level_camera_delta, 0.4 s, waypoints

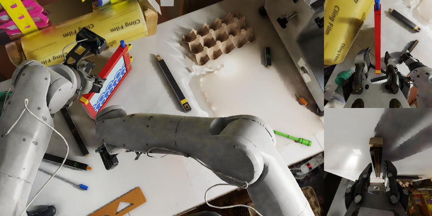R -46 1049 237, 25 96 12, -43 0 90, 32. L -176 877 365, 26 86 44, 85 2 -53, 35. Camera 1063, 0 95 30, 100 0 0

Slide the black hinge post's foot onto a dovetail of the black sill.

R495481497500500500502 L500500500500500500501
